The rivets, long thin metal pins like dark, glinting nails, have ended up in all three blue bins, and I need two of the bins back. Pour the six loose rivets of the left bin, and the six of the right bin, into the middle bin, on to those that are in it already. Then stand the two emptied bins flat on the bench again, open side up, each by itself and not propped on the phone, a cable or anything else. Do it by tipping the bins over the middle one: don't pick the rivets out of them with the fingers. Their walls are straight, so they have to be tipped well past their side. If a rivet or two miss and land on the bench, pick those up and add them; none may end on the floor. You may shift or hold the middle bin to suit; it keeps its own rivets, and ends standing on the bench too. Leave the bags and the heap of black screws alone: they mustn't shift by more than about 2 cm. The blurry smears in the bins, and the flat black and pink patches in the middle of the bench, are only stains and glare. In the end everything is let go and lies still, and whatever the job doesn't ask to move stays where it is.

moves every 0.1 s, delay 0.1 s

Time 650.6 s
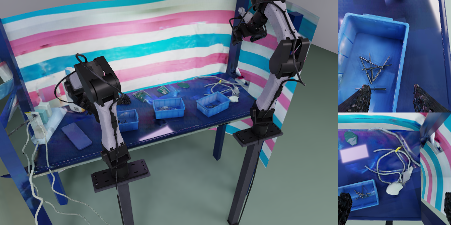C539 R582635546477586546593505536094 L445691476564573524538497408044

L516498497502506492500
L515495497501503492500
L514494497500502492500
L515494496499502492500
L514494496499501491500
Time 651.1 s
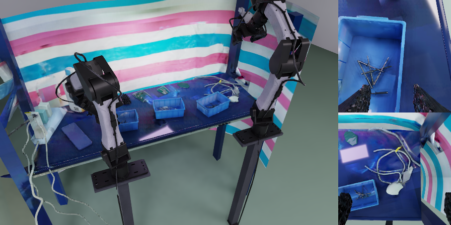C539 R582635546477586546593505536094 L445693476565573522532500405044

L514494496499501491500
L514494496499501491500
L514494496499501491500
L514494496498501491500
L514494496498501491500
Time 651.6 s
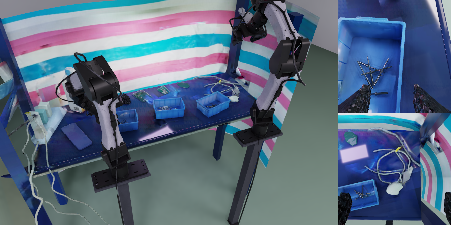C539 R582635546477586546593505536094 L445693476565573522532500405044

L514494496498500491500
L514494496499500492500
L514494496499500492500
L514494496498500491500
L513493496498500492500
L513493496499500492500
L513493496499500492500
L514493496498500492500
L514493496498500491500
L514493496498500491500
L514493496498500492500
L514493496498500492500
L513493496498500492500
L513493496499500492500
L516500500498503492500
L519508504498505492500
L522515506498506491500
